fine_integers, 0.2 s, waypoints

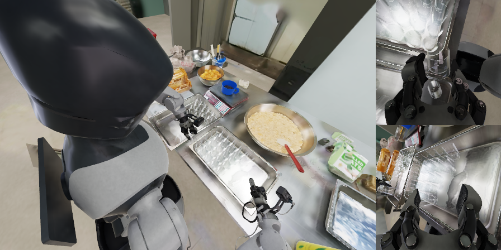R 435 -354 154, 65 65 -39, 29 -69 -66, 72. L 339 61 159, 6 -64 -77, -93 -31 18, 44. Camera 81 -256 843, 34 48 -81, 81 -58 0
43521,-35407,15365,-21179,141,-9831,7170,33905,6105,15886,21080,-14261,5839,4430

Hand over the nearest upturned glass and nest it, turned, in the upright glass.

43488,-31382,16146,-20131,82,-7534,7188,35958,2545,16313,19268,-13484,7212,2855
